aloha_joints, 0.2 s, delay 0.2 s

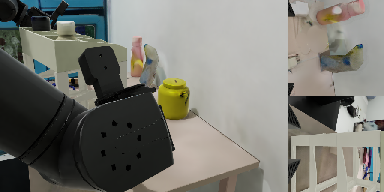R joints -3 -54 32 -59 -25 -49 87, 241 -287 83, -24 81 -54, 96 29 1, 55. L joints 36 10 7 -135 6 38 -8, 380 244 136, 81 -9 -57, -14 -99 -3, 108. Camera 177 -774 374, 36 86 -37, 93 -37 2
[0.629, 0.169, 0.126, -2.362, 0.098, 0.666, -0.131, 1.00, -0.049, -0.943, 0.552, -1.023, -0.442, -0.854, 1.526, 0.51]

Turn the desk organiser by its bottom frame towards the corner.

[0.629, 0.169, 0.126, -2.362, 0.098, 0.666, -0.131, 1.00, -0.065, -0.962, 0.597, -1.026, -0.444, -0.862, 1.508, 0.51]
